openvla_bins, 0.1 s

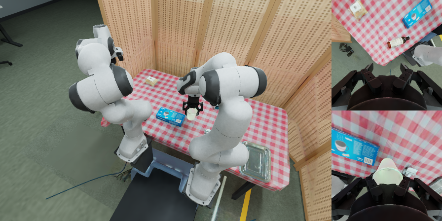R 183 25 1158, -1 85 53, 100 5 -5, 66. L -345 -226 1109, 0 66 75, 42 68 -60, 85. Camera 1030, 0 -65 -76

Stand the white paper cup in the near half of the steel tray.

137 133 122 128 133 134 198 128 128 128 128 128 128 255
